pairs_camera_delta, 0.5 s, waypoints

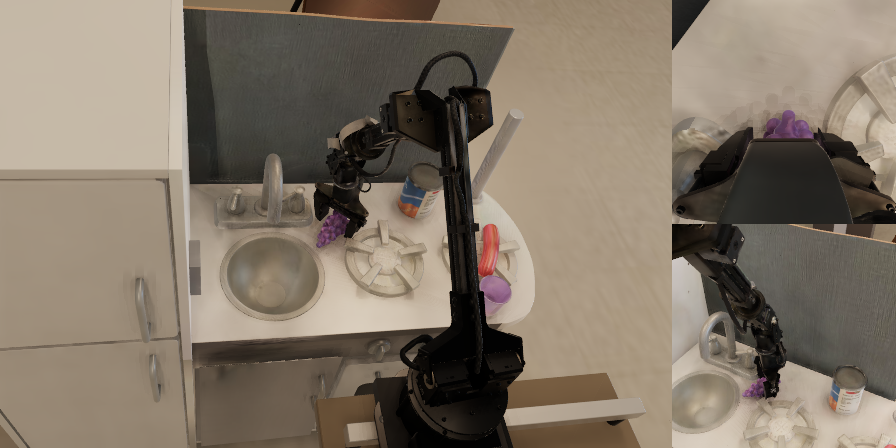R 1 -5 956, -13 64 76, 81 51 -29, 49. Camera 763, 17 -61 -78

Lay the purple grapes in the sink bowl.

position x=-2 y=+2 z=+7 rotation rx=+0.9 ry=-0.2 rz=+0.0 grip=-42
